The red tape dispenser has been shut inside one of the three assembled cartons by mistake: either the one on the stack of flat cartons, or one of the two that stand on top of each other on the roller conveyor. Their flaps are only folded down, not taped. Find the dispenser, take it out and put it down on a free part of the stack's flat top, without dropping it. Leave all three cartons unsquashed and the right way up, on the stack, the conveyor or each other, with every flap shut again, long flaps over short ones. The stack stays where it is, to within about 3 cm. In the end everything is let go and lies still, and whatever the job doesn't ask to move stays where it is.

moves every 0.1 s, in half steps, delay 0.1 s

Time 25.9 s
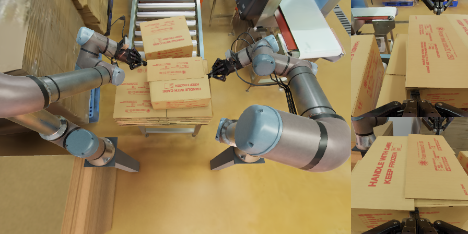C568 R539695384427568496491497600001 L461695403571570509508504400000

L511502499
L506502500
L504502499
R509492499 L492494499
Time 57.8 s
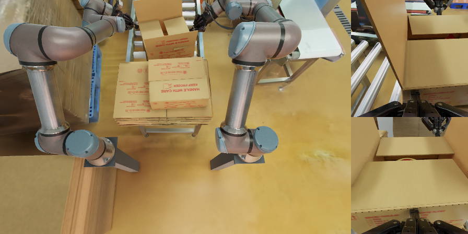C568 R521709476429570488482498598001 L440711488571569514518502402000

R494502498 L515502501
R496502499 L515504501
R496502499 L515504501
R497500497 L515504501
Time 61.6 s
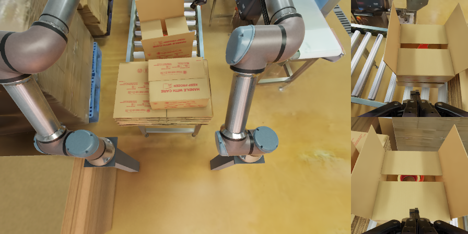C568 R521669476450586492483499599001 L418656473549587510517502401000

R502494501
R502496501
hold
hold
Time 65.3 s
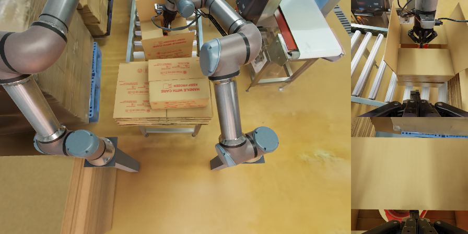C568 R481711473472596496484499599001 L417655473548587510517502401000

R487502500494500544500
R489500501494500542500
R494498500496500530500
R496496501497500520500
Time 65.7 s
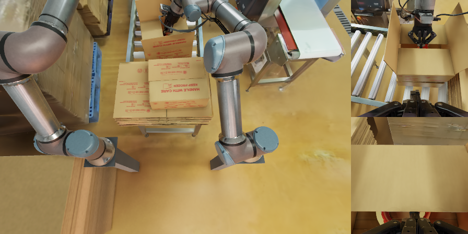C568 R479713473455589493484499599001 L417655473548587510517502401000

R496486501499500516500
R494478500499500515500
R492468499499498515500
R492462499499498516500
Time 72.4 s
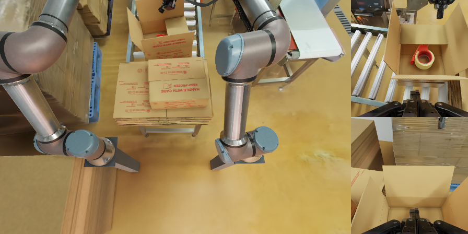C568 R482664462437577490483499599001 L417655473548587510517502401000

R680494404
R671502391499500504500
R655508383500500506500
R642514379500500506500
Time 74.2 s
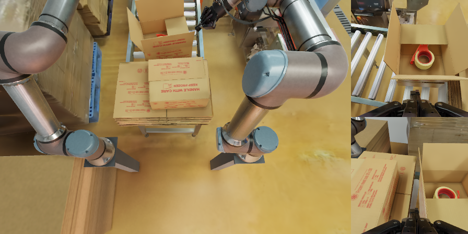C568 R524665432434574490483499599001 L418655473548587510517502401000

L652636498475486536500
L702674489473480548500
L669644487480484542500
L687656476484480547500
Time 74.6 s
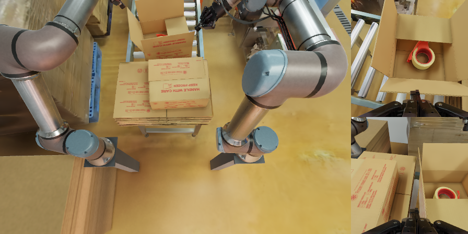C568 R524665433434574490483499599001 L434669473537593504522495403000

L695658464489480551500
L656624470493484540500
L661624461499484542500
L644610459503484537500
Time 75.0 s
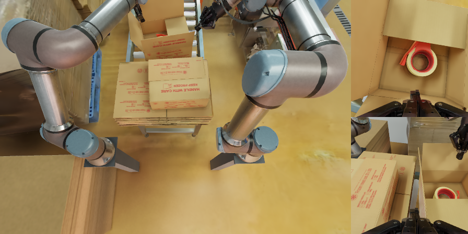C568 R524665433434574490483499599001 L455687469518598500531494405000

L621590465504486531500
L585564473503490522500
L552540484502494513500
L527522490502498507500
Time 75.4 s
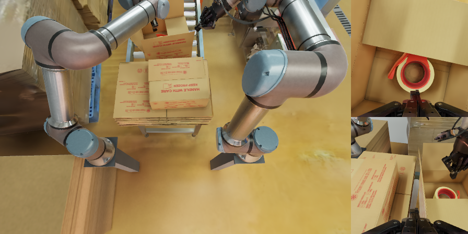C568 R524665433434574490483499599001 L470698465505600502536500407000

L512512496
L505506497
L503504499
hold
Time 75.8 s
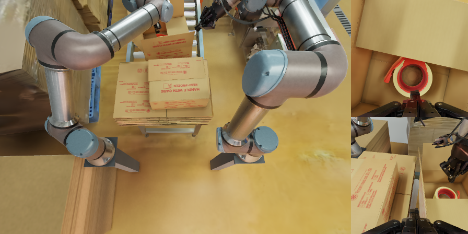C568 R524665433434574490483499599001 L473700464503600502537501407000

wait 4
L503510503
L507522504
L513532506
L515540507
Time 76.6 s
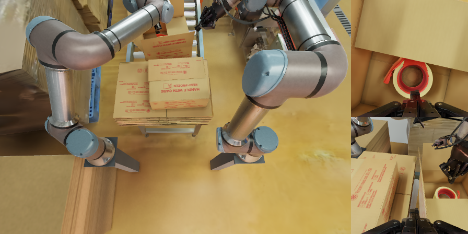C568 R524665433434574490483499599001 L473701465503600503537501407000

L518544508
L518544508
L518546508
L518544508
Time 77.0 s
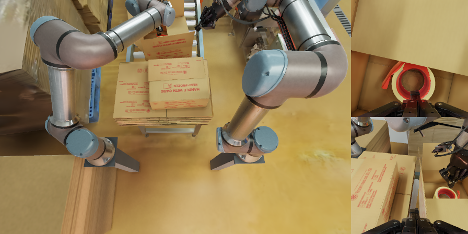C568 R524665433434574490483499599001 L475706465503600502537501407000

L515544507
L511542506
L508540503
L506538502
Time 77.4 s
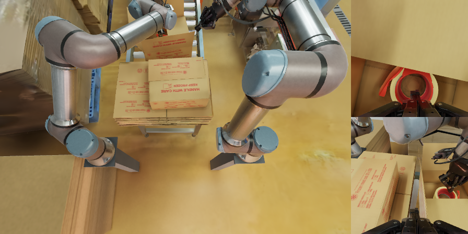C568 R524665433434574490483499599001 L477711466503600502537501407000

L506534502
L504532501
L504526501
L504524501
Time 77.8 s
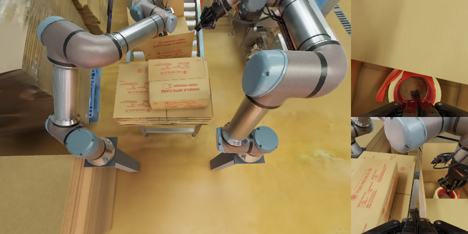C568 R524665433434574490483499599001 L477715467503600502537501407000

L502522501
L502520501
L502518501
L502516501
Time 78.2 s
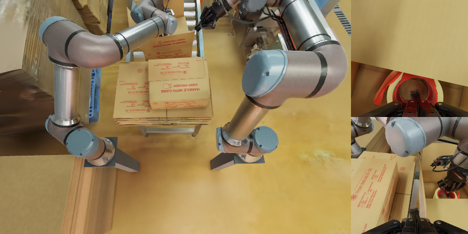C568 R524665433434574490483499599001 L477718467503600502537501407000

L502516501
L500514500
L500514500
L500512500
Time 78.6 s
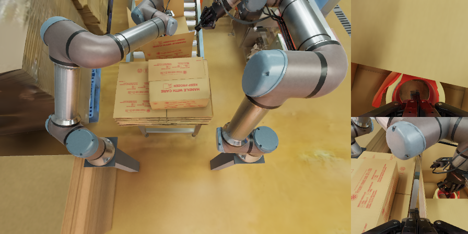C568 R524665433434574490483499599001 L477720467503600502537501407000

L500510500
L500510500
L500510500
L500510500
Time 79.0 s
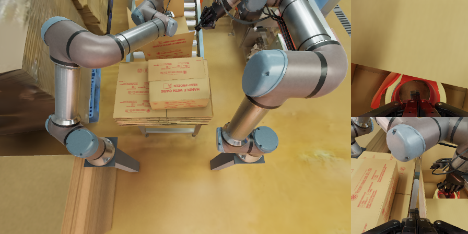C568 R524665433434574490483499599001 L477721467503600502537501407000

L500510500
L500508500
L500508500
L500508500
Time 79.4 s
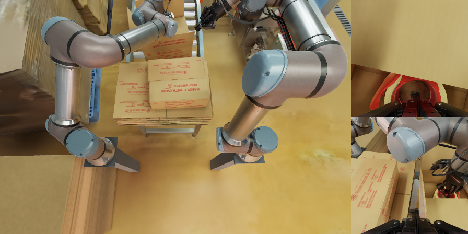C568 R524665433434574490483499599001 L477722467503600502537501407000

L502508501
L500508500
L500506500
L500506500
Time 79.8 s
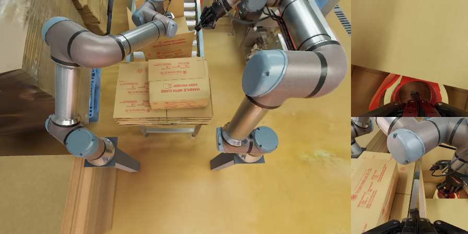C568 R524665433434574490483499599001 L478723467503600502537501407000

L500504500500500500540
L500502500500500500540
L500502500500500500540
L500500500500500500540
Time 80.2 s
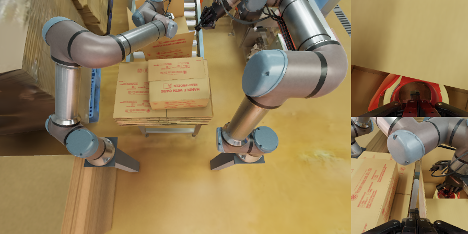C568 R524665433434574490483499599001 L478723467503600503537501407005

L500500500500500500540
L500500500500500500538
L500500500500500500528
L500500500500500500528
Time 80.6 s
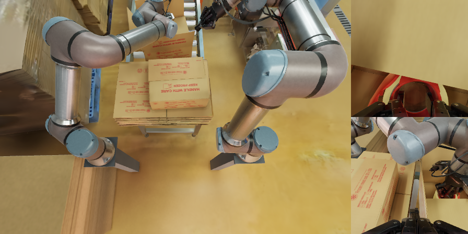C568 R524665433434574490483499599001 L478723467503600503537501407036

L500500500500500500528
L500500500500500500528
L500500500500500500528
L500500500500500500528
L500500500500500500528
L500500500500500500528
L500500500500500500528
L500500500500500500528
L500500500500500500528
L500492500500498500528
L498482499500496500528
L491482501498478499528
L486480504498462499528
L481478506498448499527
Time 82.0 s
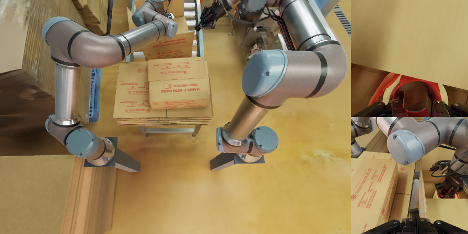C568 R524665433434574490483499599001 L477723467502600502539501408036

L476480509499438497527
L474482508499434497527
L473484510501432498527
L474486508501430498527
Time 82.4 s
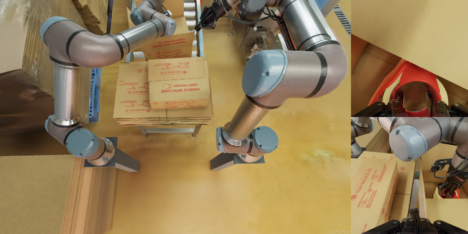C568 R524665433434574490483499599001 L475722467502600502560500420037

L472488508499430497527
L472486509499430497527
L472486509499430497527
L472486509499430497527
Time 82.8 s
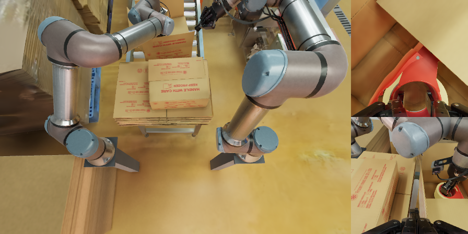C568 R524665433434574490483499599001 L472721468502600502580499440037

L472488508499430497527
L475478506499438497527
L477468505499446497527
L482462504500462500527
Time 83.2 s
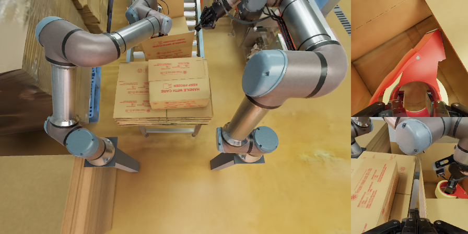C568 R524665433434574490483499599001 L469720469503600502594498465037

L489460503500474500527
L492460504500486500527
L495462503503492499527
L496424501503496499527
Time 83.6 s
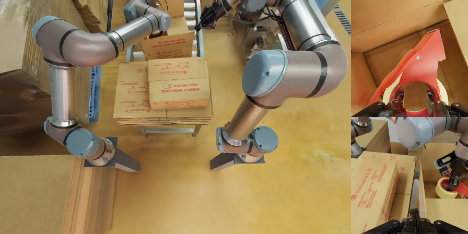C568 R524665433434574490483499599001 L467716469502600501597498477037

L496386501503498499527
L494350498501500498527
L494326498500500500527
L494360498500500500527
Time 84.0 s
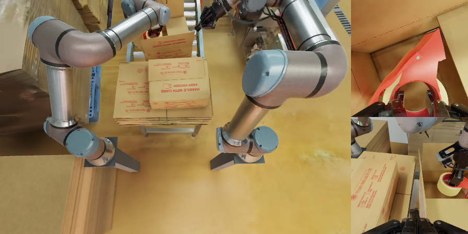C568 R524665433434574490483499599001 L467706469502600502598498479037

L494354498500500500527
L495348496501500498527
L493332496503500499527
L493318496503500499527
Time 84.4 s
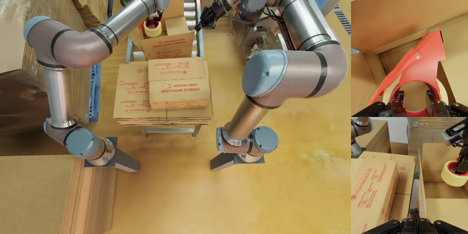C568 R524665433434574490483499599001 L466688469502600501598498478037

L493356496503500499527
L493370496501500498527
L493382496500500500527
L494412498500500500527
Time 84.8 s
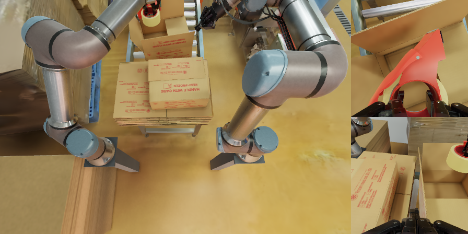C568 R524665433434574490483499599001 L466670468503600502598498478037

L496440499500500500527
L498466499500500500527
L498482499500500500527
L497490501500500500527
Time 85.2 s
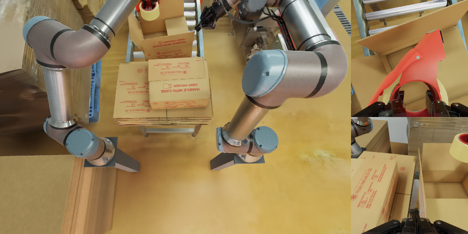C568 R524665433434574490483499599001 L466662468502600502598498478037

L497494501500500500527
L499496502500500500527
L499498502500500500527
L500500500500500500527
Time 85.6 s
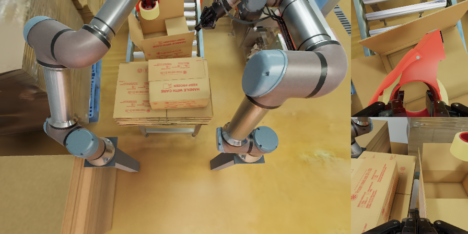C568 R524665433434574490483499599001 L466661468502600502598498478037

L500500500500500500527
L500502500500500500527
L503496491500498500527
L509484465500494500527
L518466426500488500527
L528440377501482498527
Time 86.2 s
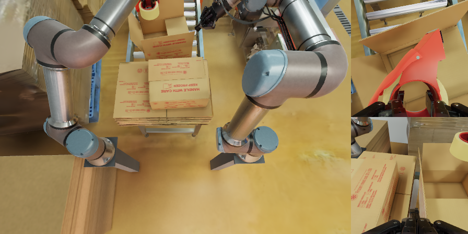C568 R524665433434574490483499599001 L466661467502600501598498479037

L532424327500476500527
L529416280500470500527
L517416240500464500527
L507438289500472500527
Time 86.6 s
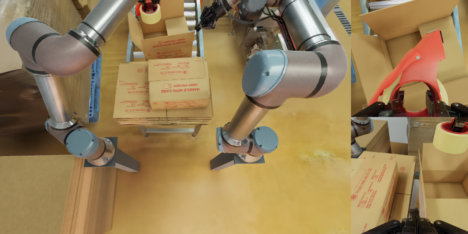C568 R524665433434574490483499599001 L469653449502600501599498489037

L490448269500468500527
L469464251502466501527
L472476301502472501527
L451490279502468501527
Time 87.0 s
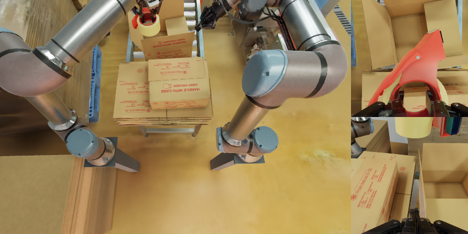C568 R524665433434574490483499599001 L469646421502600502600498502037

L432508269500466500527
L411530253500462500527
L423530306500468500527
L413548313500468500527
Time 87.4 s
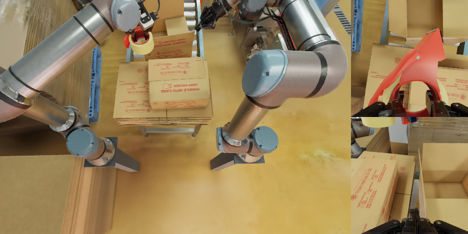C568 R524665433434574490483499599001 L462645393501600502599498516037

L406562327502468501527
L401576336503468499527
L402582351503470499527
L414578379501474498527
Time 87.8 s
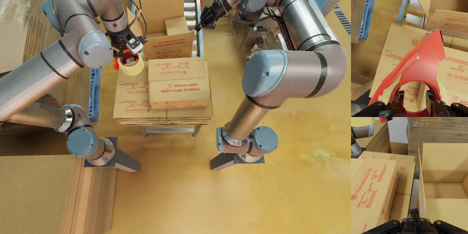C568 R524665433434574490483499599001 L451652372501600503596498529037

L436564413501482498527
L457544446500488500527
L477526469500494500527
L489514484500496500527
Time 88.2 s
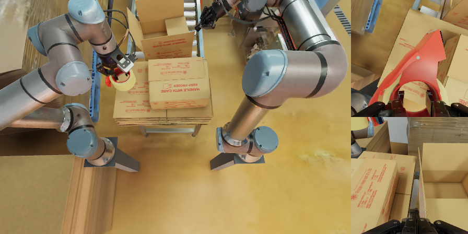C568 R524665433434574490483499599001 L442660360501600503593498538037

L494508492500498500527
L497504497500500500527
L499502497500500500527
L498502499500500500527
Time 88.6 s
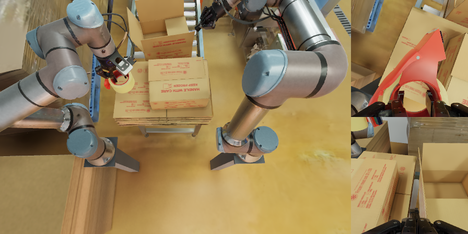C568 R524665433434574490483499599001 L441661359501600503592498539037

L500500500500500500527
L500500500500500500527
L504512501500500500527
L511546506500500500527
L518596510500500500527
L520650511500500500527
L516696509500500500527
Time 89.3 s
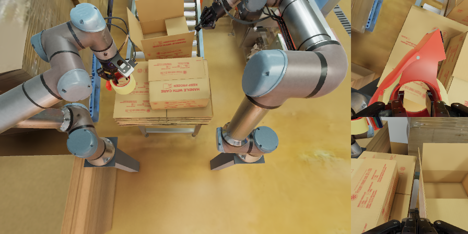C568 R524665433434574490483499599001 L442666359501600503592498539037

L505722504500500500527
L493726496500500500527
L482706490500500500527
L480662489500500500527
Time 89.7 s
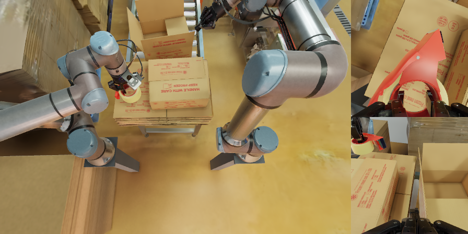C568 R524665433434574490483499599001 L444691360501600503592498539037

L484608491500500500527
L489564494500500500527
L494532498500500500527
L496516499500500500527
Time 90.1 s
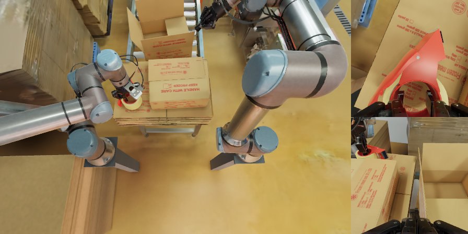C568 R524665433434574490483499599001 L442706358501600503592497539037

L498508499500500500527
L500504500500500500527
L500502500500500500527
L500500500500500500527
